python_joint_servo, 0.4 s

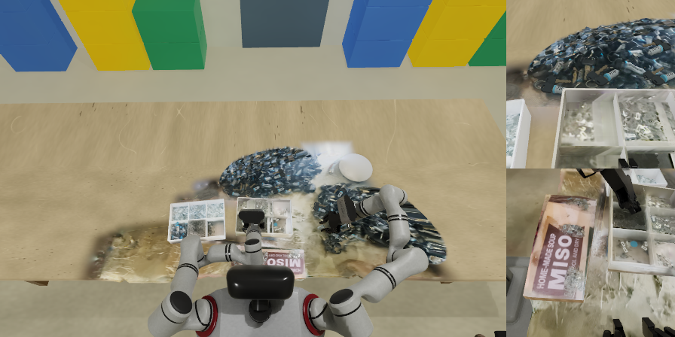R joints 38 65 -97 -55 -77 -99 86, 347 -267 147, -1 57 -82, 100 9 5, 25. L joints -60 -118 133 96 170 98 -259, 405 19 70, 64 0 -77, -4 -100 -4, 2. Camera -97 9 1317, 53 1 -85, 0 -100 -1
right.servo_j([0.669, 1.141, -1.693, -0.953, -1.339, -1.732, 1.501])
right.gripper.move(0.025)
left.servo_j([-1.053, -2.055, 2.314, 1.668, 2.970, 1.719, -4.521])
left.gripper.move(0.002)

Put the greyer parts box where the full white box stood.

right.gripper.move(0.026)
left.servo_j([-1.059, -2.049, 2.418, 1.597, 2.960, 1.636, -4.617])
left.gripper.move(0.000)
